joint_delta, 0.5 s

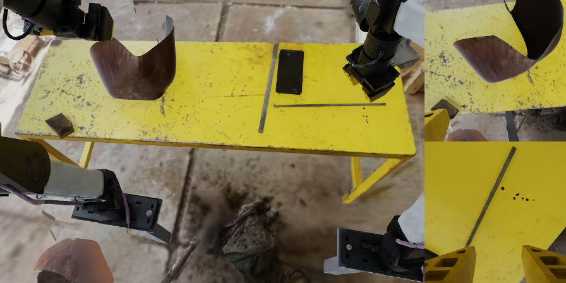R joints 18 106 87 -69 8 71, 341 -226 108, 7 -13 -99, -81 -59 2, 38. L joints 12 78 97 -84 5 11, 275 355 294, 44 1 -90, 0 -100 -1, 94. Camera -108 -14 699, 41 16 -90, 18 -98 -9

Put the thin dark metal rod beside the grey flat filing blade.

R515586522542446708498
